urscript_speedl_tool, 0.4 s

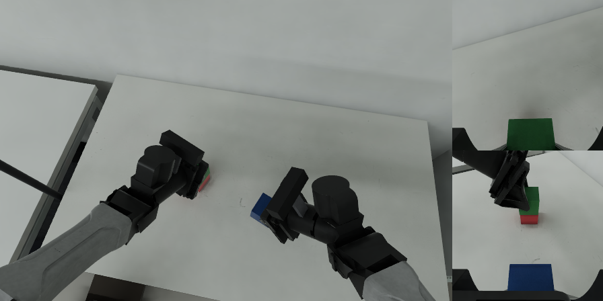R 95 644 149, -66 60 45, 56 0 83, 45. L -87 690 260, 45 60 66, 82 0 -57, 45. Camera 767, 0 90 43, 100 1 0

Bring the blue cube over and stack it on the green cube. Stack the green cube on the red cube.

speedl(in_tool([0.000, 0.000, 0.000, 0.00, 0.00, 0.00]), a=5) # right
rq_move(255) # right
speedl(in_tool([-0.001, 0.001, 0.000, 0.00, 0.00, 0.00]), a=5) # left
rq_move(1) # left
